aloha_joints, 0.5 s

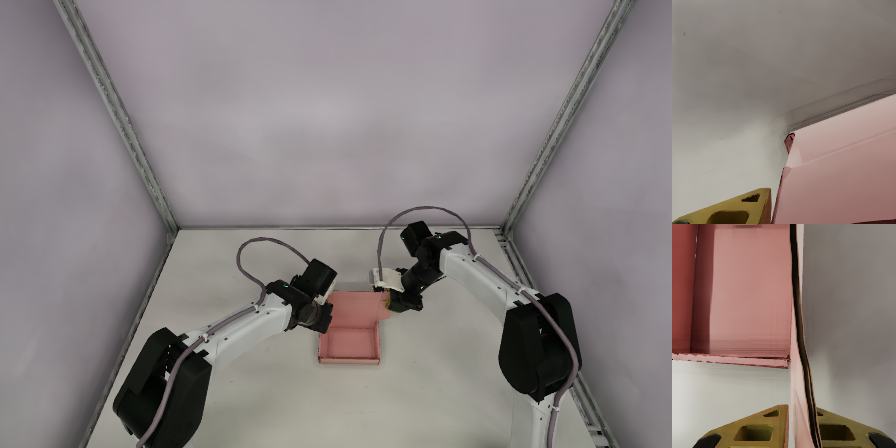R joints 19 116 98 -63 -26 -70, 375 -101 120, -2 46 -89, 100 1 -2, 1. L joints -35 102 73 -36 -7 -11, 356 80 102, 41 -15 -90, -38 -93 -2, 7. Camera -73 42 861, 70 -2 -71, -1 -100 1
[-0.611, 1.773, 1.280, -0.634, -0.119, -0.198, 0.07, 0.328, 2.018, 1.704, -1.107, -0.448, -1.222, 0.02]

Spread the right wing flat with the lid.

[-0.491, 1.760, 1.319, -0.661, 0.173, 0.333, 0.06, 0.327, 2.017, 1.705, -1.108, -0.449, -1.222, 0.00]
